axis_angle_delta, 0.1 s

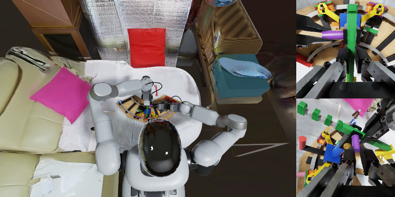R 482 -5 216, 31 83 -46, 87 -6 48, 13. L 510 33 211, -1 -3 -100, 6 100 -3, 13. Camera -80 34 1396, 47 -1 -88, -2 -100 -1

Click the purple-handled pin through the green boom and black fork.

right position: -0.4 0.6 0.5; rotation: 0.71 -0.22 0.67 1.8; gripper: 2.8
left position: -0.2 -0.6 0.0; rotation: -0.98 0.17 -0.11 0.9; gripper: 0.0
